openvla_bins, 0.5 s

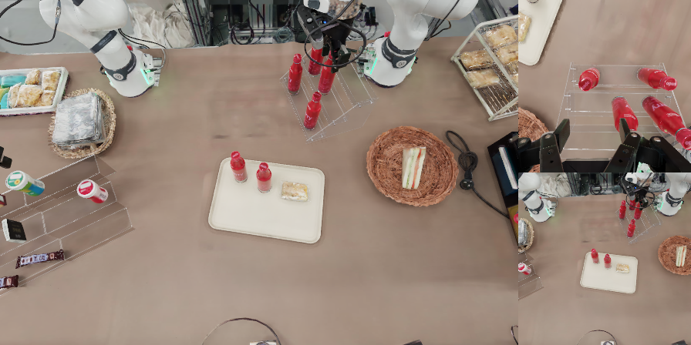R 210 -330 826, 7 38 92, -31 -87 39, 62. Camera 950, -4 -37 -93

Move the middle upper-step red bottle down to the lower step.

141 102 144 128 128 127 187
